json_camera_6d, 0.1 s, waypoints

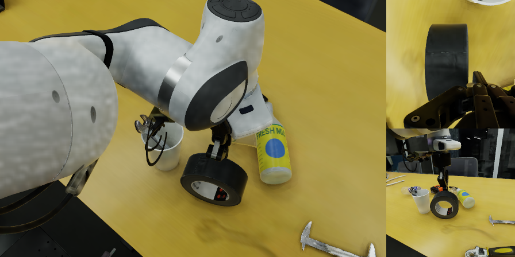R 55 45 786, 0 57 82, 34 -78 54, 0. Camera 796, 0 -56 -83
{"arm": {"position": [0.055, 0.045, 0.786], "rotation": [-0.942, -0.274, 0.193, 0.335, -0.775, 0.535], "gripper": 0.000}}

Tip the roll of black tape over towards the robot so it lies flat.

{"arm": {"position": [0.046, 0.062, 0.778], "rotation": [-0.941, -0.282, 0.188, 0.339, -0.781, 0.525], "gripper": 0.000}}
